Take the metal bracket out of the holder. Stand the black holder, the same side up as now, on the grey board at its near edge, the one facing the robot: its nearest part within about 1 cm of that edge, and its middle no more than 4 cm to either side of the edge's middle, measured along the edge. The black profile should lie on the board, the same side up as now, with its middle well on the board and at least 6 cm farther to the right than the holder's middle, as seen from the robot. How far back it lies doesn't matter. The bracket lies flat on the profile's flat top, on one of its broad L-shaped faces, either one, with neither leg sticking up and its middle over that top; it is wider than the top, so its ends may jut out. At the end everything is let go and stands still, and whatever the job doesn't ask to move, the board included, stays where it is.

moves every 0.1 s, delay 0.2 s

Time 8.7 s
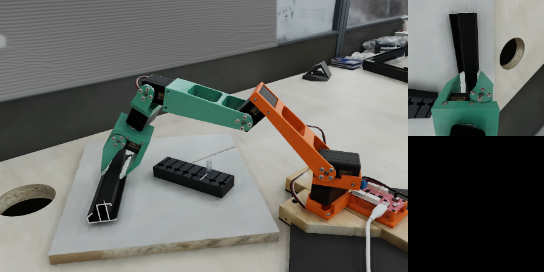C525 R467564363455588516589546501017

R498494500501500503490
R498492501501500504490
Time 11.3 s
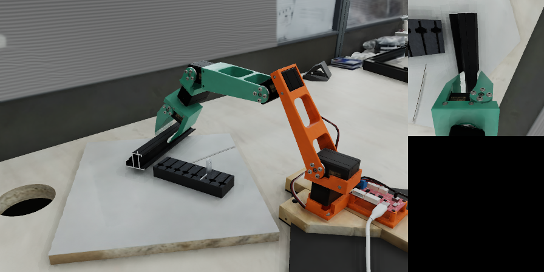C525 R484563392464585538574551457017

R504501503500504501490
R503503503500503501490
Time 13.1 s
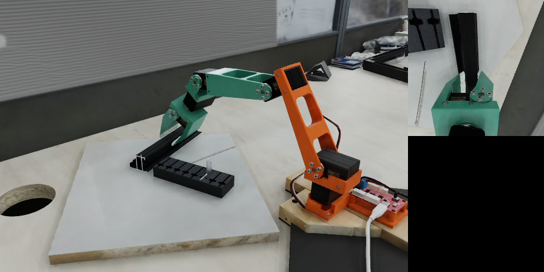C525 R486565394463583541571554454021

hold
hold
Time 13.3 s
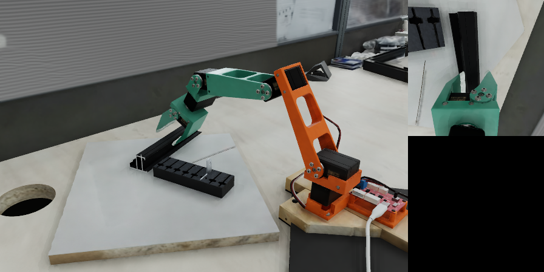C525 R486565394463583541571554454028

hold
R504494497
R509488495500501500500
R511483487497500498500
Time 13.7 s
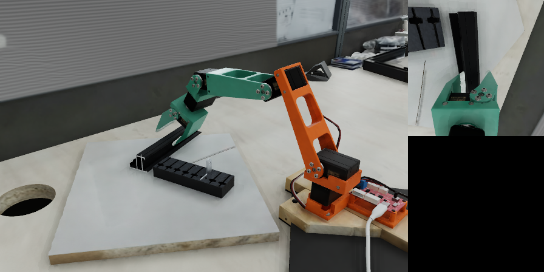C525 R486565394463583541571554454028

R511483481494499495500
R510487477490498492491
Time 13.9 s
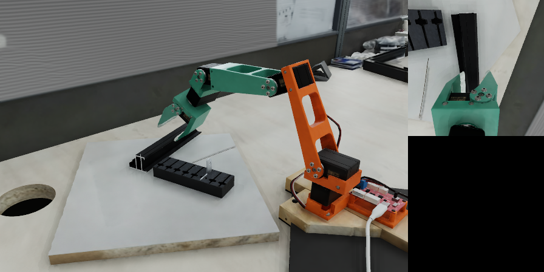C525 R488561391464584541571553453028

R510492476488498490491
R508494475488497490490
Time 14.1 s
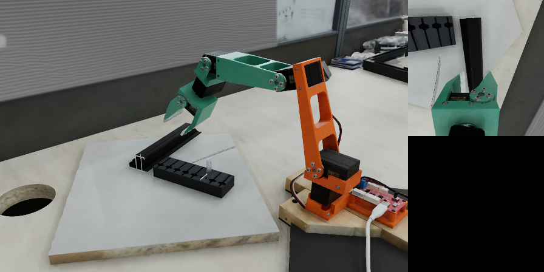C525 R492559387470589534574544449026

R508494475489497491495
R508498475490497490500
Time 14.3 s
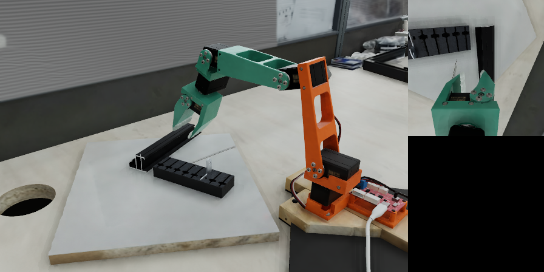C525 R494558382477594525578533446019

R508500478491496491500
R506501485494497493500
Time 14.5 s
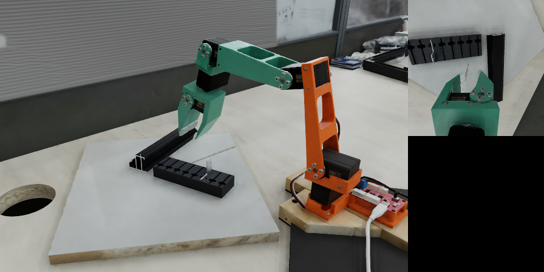C525 R496558377483597517580524445017

R505501487495498495500
R505502488496497496500
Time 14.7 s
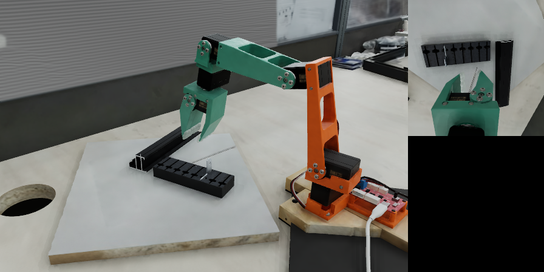C525 R497558374488598513582517446017

R504502489497497497500
R504502490497498497500
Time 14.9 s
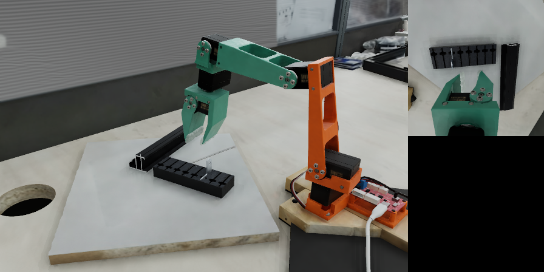C525 R498558373490599511583514446017

R503501491498498497500
R503501492498498497500
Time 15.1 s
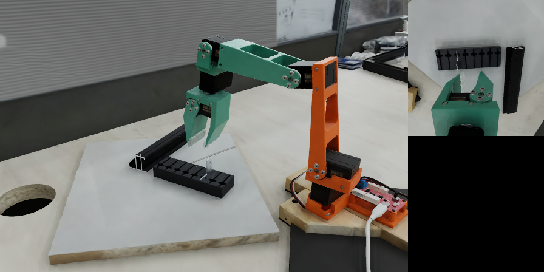C525 R499558371492599509584511446017

R504501492498498497500
R503501492498498497500
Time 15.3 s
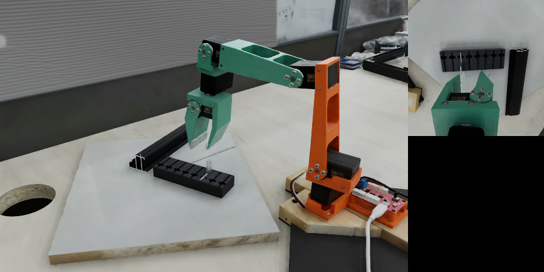C525 R500559369494600507584508447017

R502500494
R500500497
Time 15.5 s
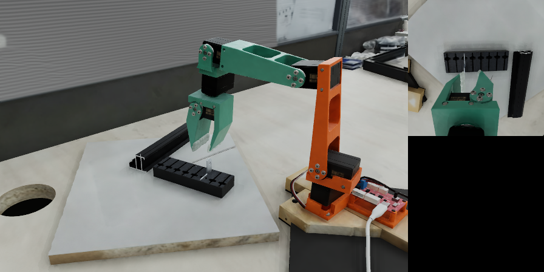C525 R500559368496600505585506448017

hold
hold
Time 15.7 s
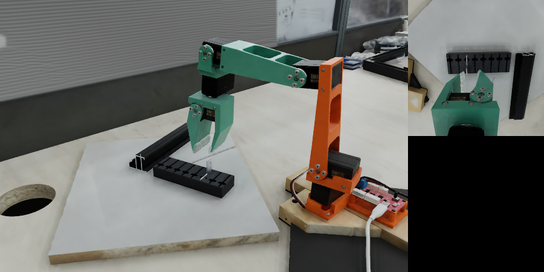C525 R500559368496600505585506448017

hold
hold
hold
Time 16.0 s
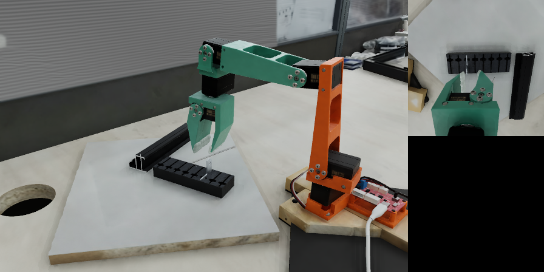C525 R500559367496600505585506448017

hold
hold
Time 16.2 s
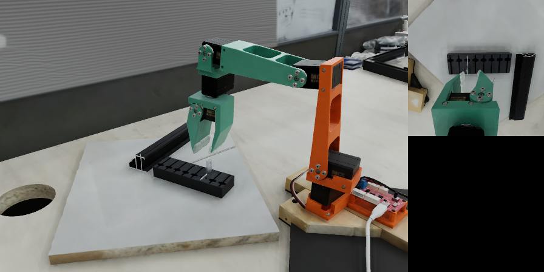C525 R500559367497600505585505448017

R501505500498500498500
R501511500497500496500
R500511500498500497500
R500510500
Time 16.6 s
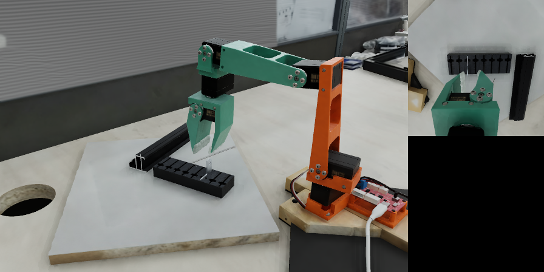C525 R501560367499600503586503448017

R498506501500500500492
R498504502500500500492
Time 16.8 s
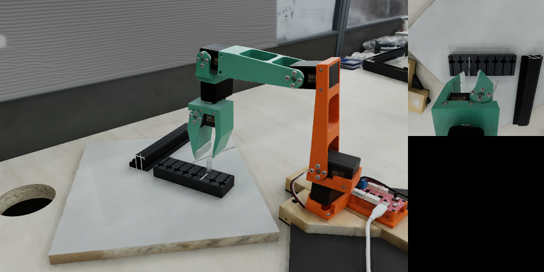C525 R501561367500600502586501448017

R498502502500500500486
R499501501500500500491
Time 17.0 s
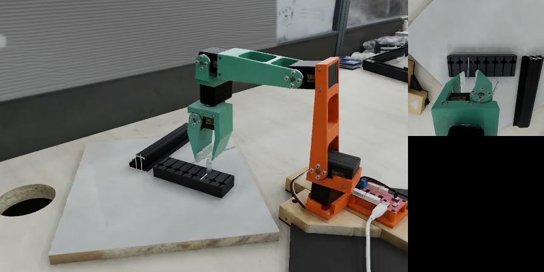C525 R501562367500600502586501448011

hold
hold
